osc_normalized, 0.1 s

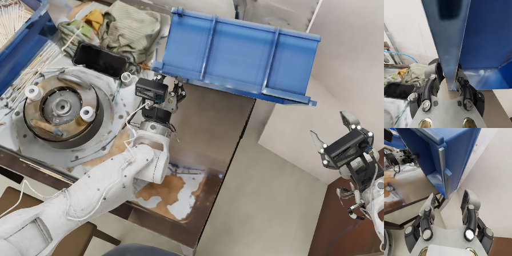R 553 -147 289, 65 74 -18, 74 -57 36, 64. L 607 224 192, 97 12 22, 13 -99 -1, 21. Camera 180 -4 996, 34 14 -93, 38 -92 0

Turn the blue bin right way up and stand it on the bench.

[0.007, 0.008, -0.055, 0.067, -0.026, -0.073, -0.13, 0.000, 0.000, 0.000, 0.000, 0.000, 0.000, 1.00]
